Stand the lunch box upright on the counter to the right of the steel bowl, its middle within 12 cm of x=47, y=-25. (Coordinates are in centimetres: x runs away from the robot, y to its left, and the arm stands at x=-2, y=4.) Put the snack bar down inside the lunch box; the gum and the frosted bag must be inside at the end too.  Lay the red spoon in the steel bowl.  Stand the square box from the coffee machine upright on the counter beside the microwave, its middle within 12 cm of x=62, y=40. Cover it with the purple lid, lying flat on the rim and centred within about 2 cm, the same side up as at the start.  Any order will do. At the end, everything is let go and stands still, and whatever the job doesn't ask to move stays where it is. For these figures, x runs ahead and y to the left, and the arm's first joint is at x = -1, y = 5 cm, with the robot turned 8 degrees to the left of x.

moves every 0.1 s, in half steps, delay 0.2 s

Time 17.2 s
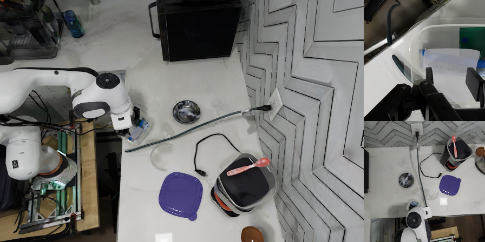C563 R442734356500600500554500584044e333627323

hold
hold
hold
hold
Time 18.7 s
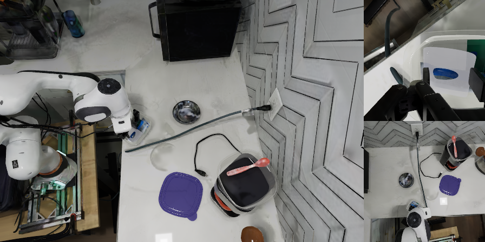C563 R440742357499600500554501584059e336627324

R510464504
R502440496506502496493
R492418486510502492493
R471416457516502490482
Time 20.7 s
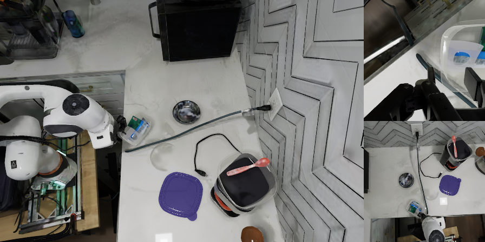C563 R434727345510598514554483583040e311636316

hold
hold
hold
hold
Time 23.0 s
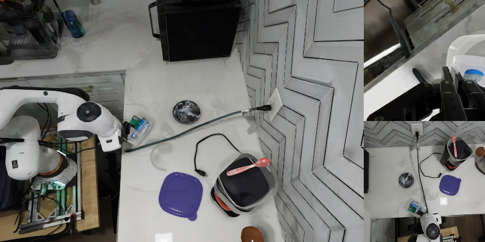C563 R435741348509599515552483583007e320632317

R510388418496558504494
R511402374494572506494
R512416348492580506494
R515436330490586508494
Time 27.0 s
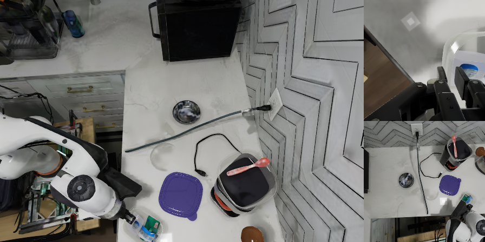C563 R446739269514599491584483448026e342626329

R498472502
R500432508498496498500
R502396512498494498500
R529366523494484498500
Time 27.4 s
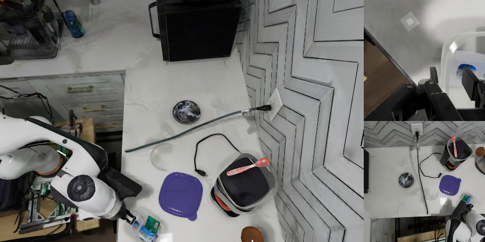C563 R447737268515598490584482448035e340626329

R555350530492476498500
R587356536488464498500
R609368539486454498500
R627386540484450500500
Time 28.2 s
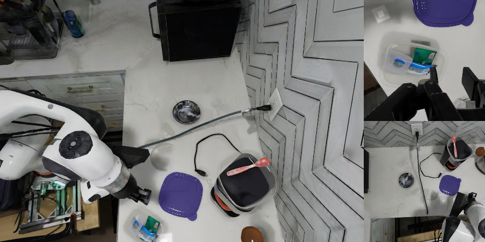C563 R471695278529594481593468481035e340626331

R673426529476450507500
R677430527476450507500
R681432525474450507500
R673442521476454507500
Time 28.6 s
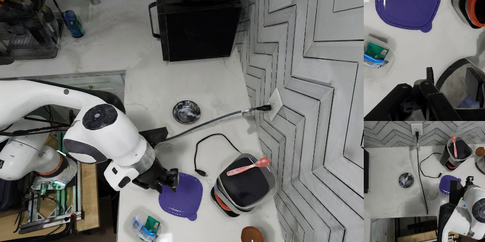C563 R493680283535591476594466507043e353626328

R666450517476458509500
R638474508482466509500
R612494503486474510500
R576508500492482508500
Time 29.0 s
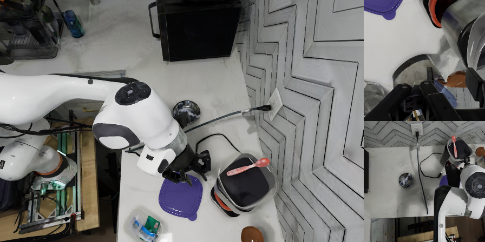C563 R514670286540587472590468530043e369629325

R548514499496488508500
R528512503498492508500
R518510506498492508500
R514512506498494506500
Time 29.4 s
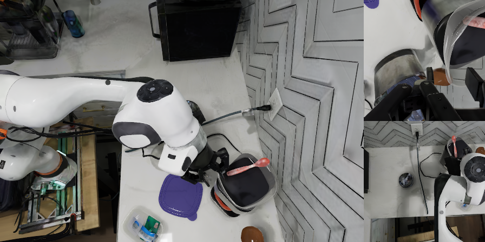C563 R522669285541587472589470534043e377631324

R512514508498494506500
R512516506500494506500
R510512504
R506506500
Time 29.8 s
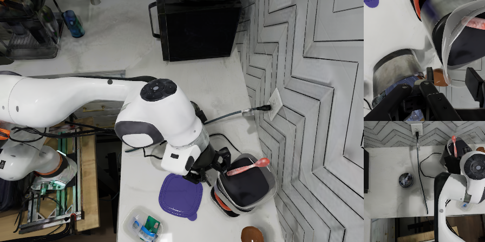C563 R523670286539588472589472536043e379632323

hold
hold
R496496500
R496498502
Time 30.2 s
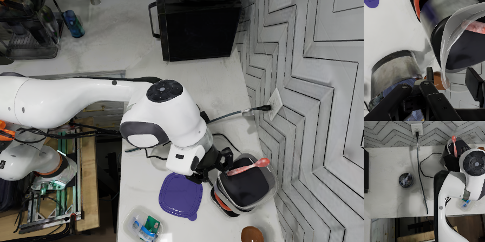C563 R524671286539588472589473538043e381633323

R496500504
R496502504
R496502504
R496502504
R496500502
R496500502
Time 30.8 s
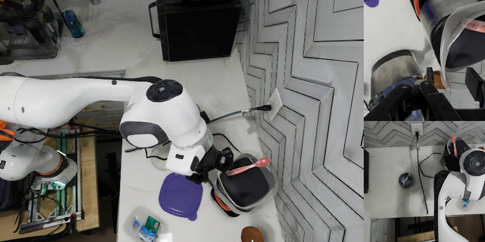C563 R524671286539588472589473537043e381633323

R502516494
R510532488
R521556481
R533572475498498498500
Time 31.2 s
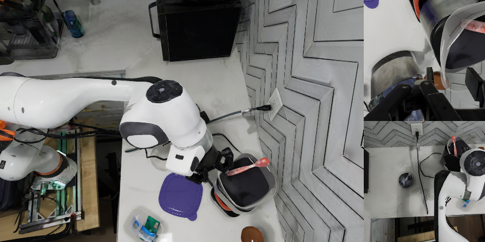C563 R524672285538588473589473537043e381633323

R539570477
R537560479
R530540485
R524524489498498494500
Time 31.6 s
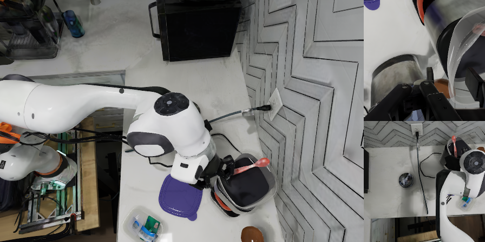C563 R527681283537589473589474537043e384634322

R518514491498498494460
R516512490498498494460
R514510492498498494462
R514508492498498496471
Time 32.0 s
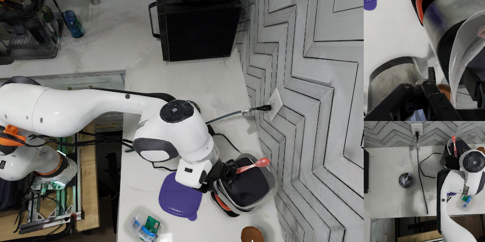C563 R528684282537589473589474537030e386635322

R514508492498498496480
R514506494498498496489
R512484494498498496494
R512464494500498496495
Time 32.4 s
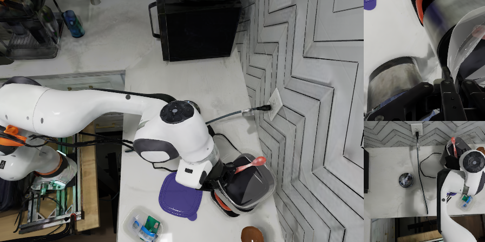C563 R528684282537589473589474537006e386635322

R506444510500498496495
R497432526
R476442571
R457456613500498500495
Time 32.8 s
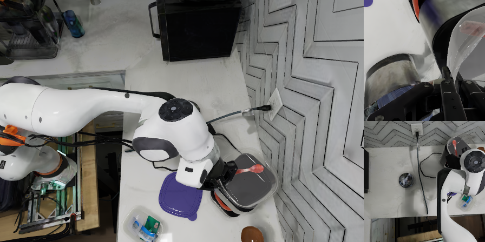C563 R529679282539588473588473538006e385635323

R438478648500498500495
R421500662500498500495
R410522662
R402534657496500500495
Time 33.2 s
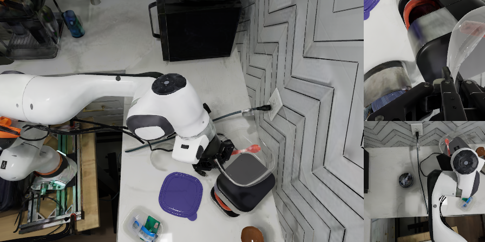C563 R525674302541588476586472542006e379632326

R402544651
R406548649494500498495
R410554646494500496495
R416556644496500494495
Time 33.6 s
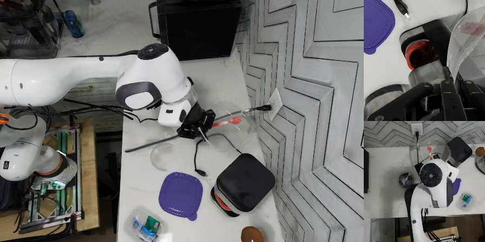C563 R513680328539590478586474544006e369629330

R420560642496500492495
R424562640496500492495
R426564638496498490495
R428566638496498490495
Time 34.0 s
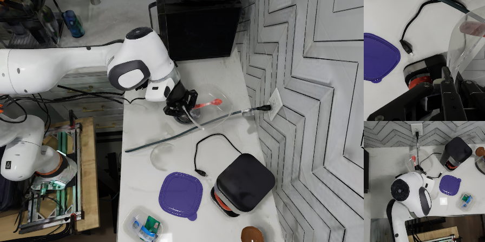C563 R502690352538590479585475547006e361627333

R432568636496498490495
R434570636496498490495
R436574634496498490495
R440578636498498490495
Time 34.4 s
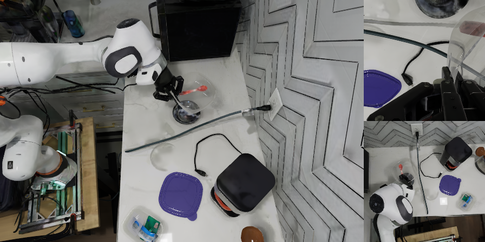C563 R491701375539590479583476550006e358627336

R446584637498498490495
R452592639500498490495
R456602637500498492495
R460610635502496492495
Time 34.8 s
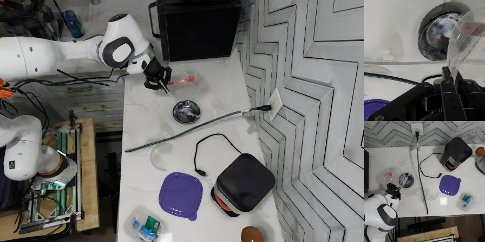C563 R479713395540589479582476552006e360628339

R471614615502498492495
R479616599504498492495
R492600568504500494495
R503582546504500494495
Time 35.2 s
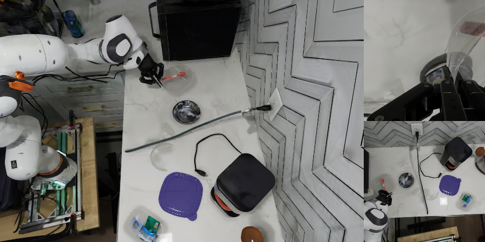C563 R472730412541589479580476554006e368630344

R509546528504500494495
R511518520504500492495
R511500518506502492495
R511492518506502490495
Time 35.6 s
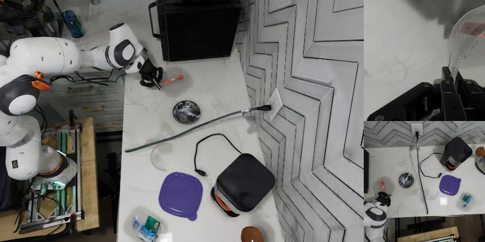C563 R470741416540589478580477555006e374632346

R512492516504502492495
R512492516504500492495
R508494514504500494495
R504496512
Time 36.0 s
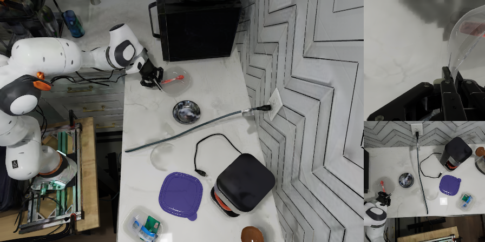C563 R471741416542588479580475554006e375633347

R502500508
hold
hold
hold
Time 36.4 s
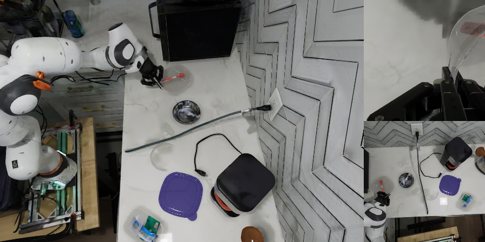C563 R472740418544588480580472554006e375633347

hold
hold
hold
hold
hold
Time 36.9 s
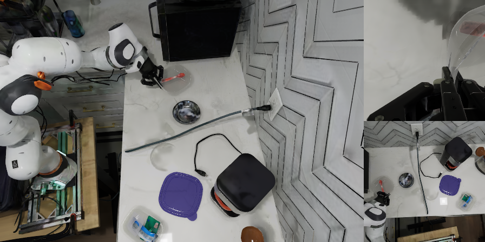C563 R472740418543588481580473554006e375633347

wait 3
R500514498
R500528498
R498532498
R498534498
R496526496
R496520496
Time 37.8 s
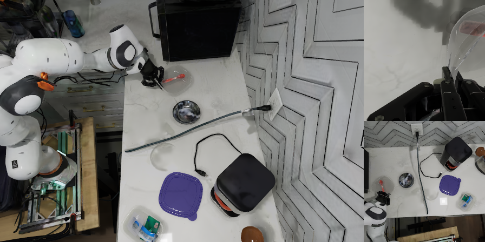C563 R472744418543588481579473554006e377634347

R496512494500502498529
R496508494500502498529
R496508494500502500526
R494508494500500500517
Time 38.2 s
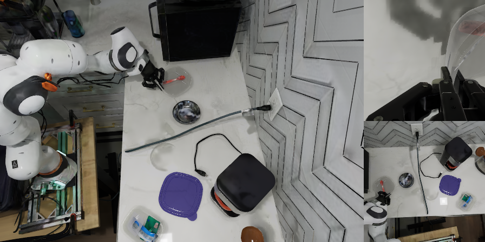C563 R473746419544588481579472554018e378634348

R486490498500500500508
R478472501
R472454505498496502500
R468436509496492506500
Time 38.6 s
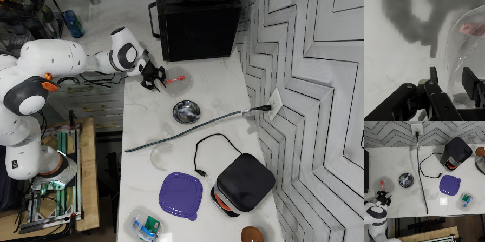C563 R472746419544588481579472554035e378634348

R478426513489470520500
R492420516481450531500
R511422520477430541500
R523428525477416547500
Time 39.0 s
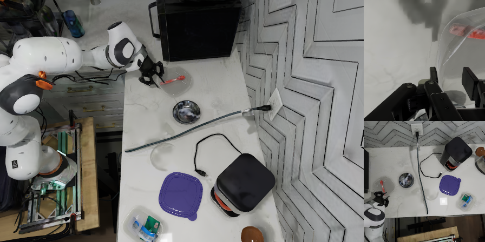C563 R471737423542590484573477564035e376633347

R533442531479408549500
R539458541483402552500
R543486549489398552500
R545508553493396552500
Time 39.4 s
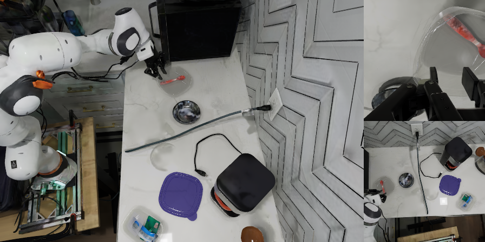C563 R477726426530595489542497591035e379635347

R535538549499398550500
R525560543503400548500
R509566534505418540500
R499562526505436532500
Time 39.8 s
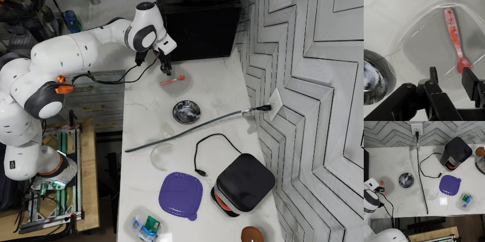C563 R484729431514599496492505600035e391641348

R487538520503460524500
R482514515502476516500
R478496513502486512500
R476488509500490510500
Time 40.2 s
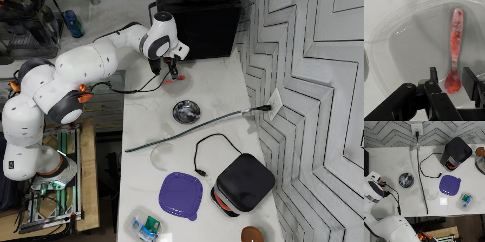C563 R487738433504600500469502595035e400648349

R476488505500492510500
R476492503500494510500
R482494502500496508500
R488498502
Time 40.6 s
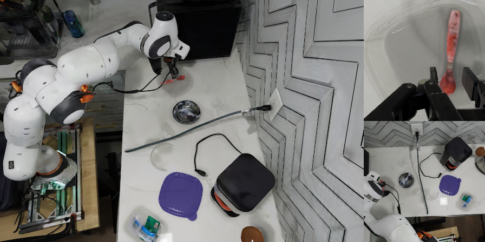C563 R485737434502600500466500594035e400649349

R494498500
hold
hold
hold
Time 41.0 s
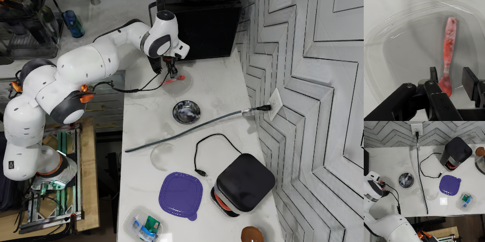C563 R484736434500600500465500594035e400649349

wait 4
R502520506
R502538512500504500500
R502562514
R504580514500506498500
R510578512500506496500
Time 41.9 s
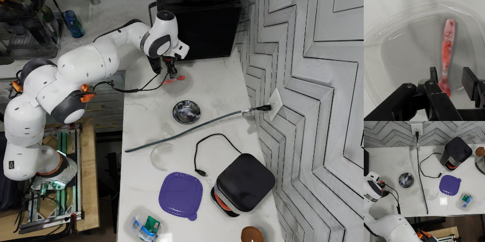C563 R483739435498600499464500593035e401650350

R510570508500506494500
R512552504500506492500
R510536502500504492500
R510524500500504492500
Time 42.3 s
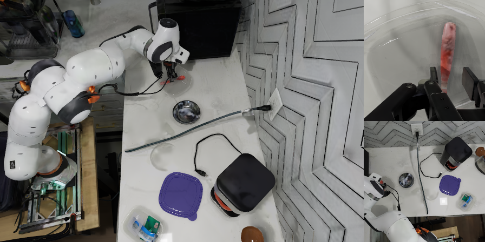C563 R483749436496600500465499594035e404653352

R510520500500504490500
R510518500500504490466
R508518500500504490466
R508516500498504492469
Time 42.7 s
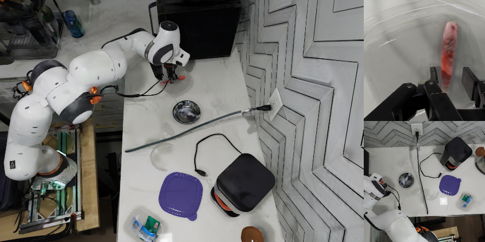C563 R483751436496600500466498594031e405654352

R508514498498504492479
R508514498498504492488
R508514498498504492488
R508492500500502492488
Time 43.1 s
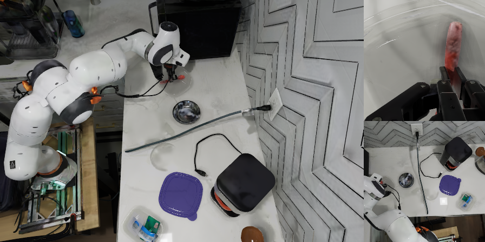C563 R483751436496600500466499594012e405654352

R504472498
R500440496
R498408494
R505394478502492496490
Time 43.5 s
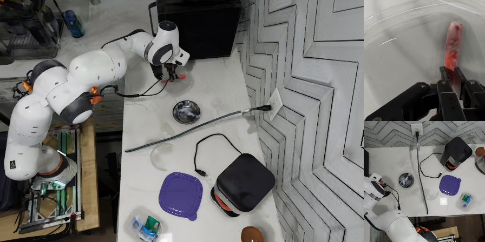C563 R484750437499600500467499594012e404653352

R505394460504486496490
R516410420506476496490
R527426383508470496490
R536450351510466494490
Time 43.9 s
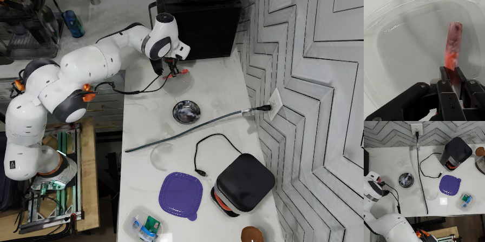C563 R489737434505600502463500593012e400648349

R543468337512462490490
R541488335512462488490
R536502339510462486490
R528518361510462484490
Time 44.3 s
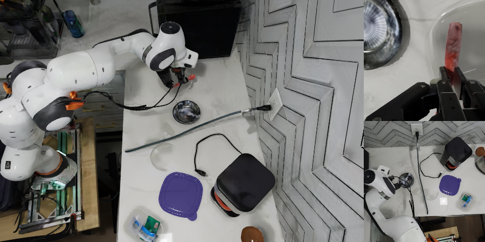C563 R499732411510599508449498586012e396642340

R521528381510462484490
R506534420508468486490
R495536452506474490490
R486520484504482494490
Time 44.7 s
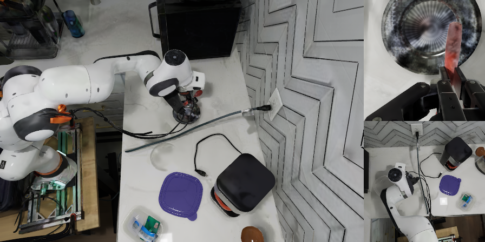C563 R507737390516598514436500577012e393639333

R484502502504488496490
R486490508504492498490
R488484506504492498490
R488482504504494500490
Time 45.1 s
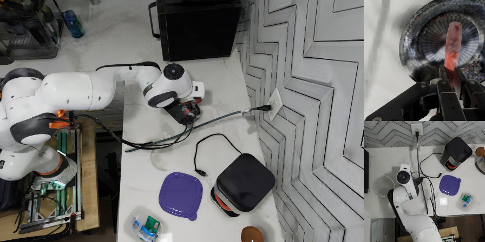C563 R507742387517597515433501574012e393639331

R488482504504494500490
R490486502
R492490498
R494496498
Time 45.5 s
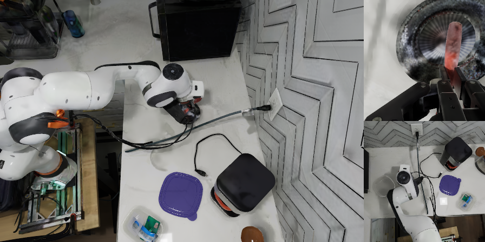C563 R506740388517597517431500572012e392639331

hold
hold
hold
hold
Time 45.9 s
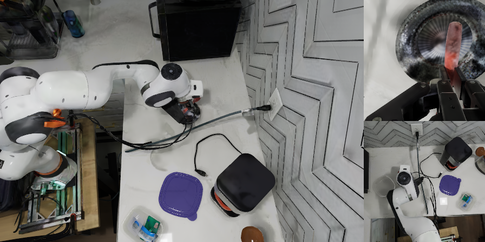C563 R505739388517597517430500572012e391638331

hold
R502518502
R504534504
R506544504
R510548504
R514542504
R516536502
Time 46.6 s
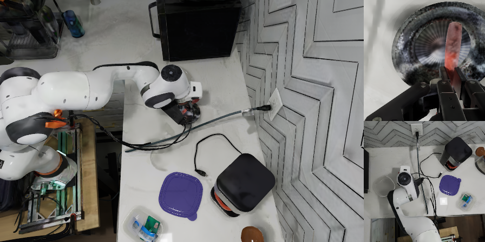C563 R504743388516597517430499572012e392638330

R516528502498500496518
R516524500498500496518
R516520500496500496518
R516516500496500496509
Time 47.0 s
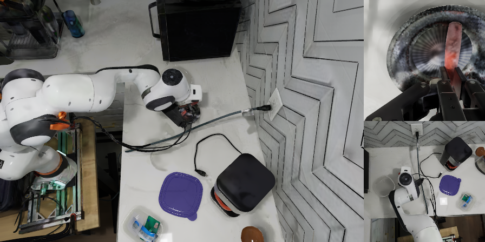C563 R504746388515597518431497572021e393639330

R516494500496500496500
R516472500
R514432496496498496500
R510394490494496496500
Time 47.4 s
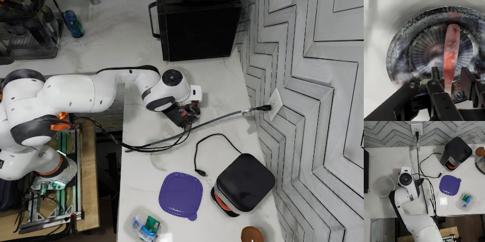C563 R504746388516597518430498572031e392639330

R497374466492492500500
R486368444492488502500
R473384407490484506500
R461404379488480506500
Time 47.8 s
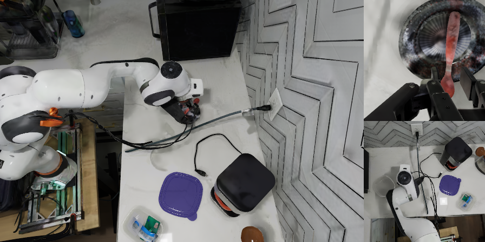C563 R505731385517597517428501570031e386636331

R454434355488478508500
R446458342488476508500
R441484332486476508500
R437498330486476508500
